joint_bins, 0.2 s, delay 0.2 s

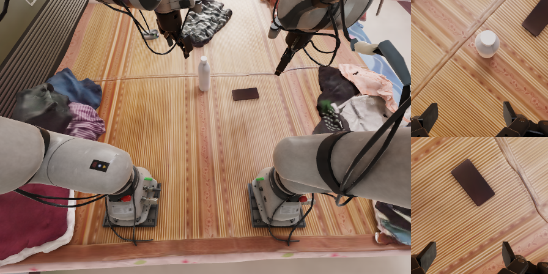R joints -6 -18 3 -148 1 134 -63, 433 -313 241, 7 0 -100, 85 -52 6, 89. L joints -12 -12 -9 -136 -3 133 24, 473 101 281, 14 -6 -99, -69 -72 -5, 89. Camera -96 -6 712, 41 0 -91, 0 -100 0

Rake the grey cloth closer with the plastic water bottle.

123 118 127 131 128 116 140 255 123 149 126 151 135 119 131 254
